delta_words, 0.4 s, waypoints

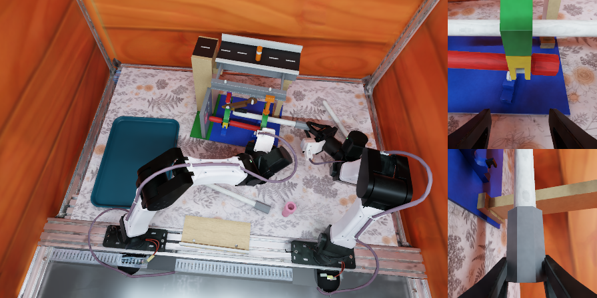R 322 834 536, -55 17 81, 6 -97 25, 28. L 142 829 460, 15 52 84, 98 2 -18, 49. Camera 940, 1 88 47, 100 -2 0

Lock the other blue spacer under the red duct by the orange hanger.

R left 1 up 2 tipaway 0 close 28 L down 1 tipaway 0 open 1
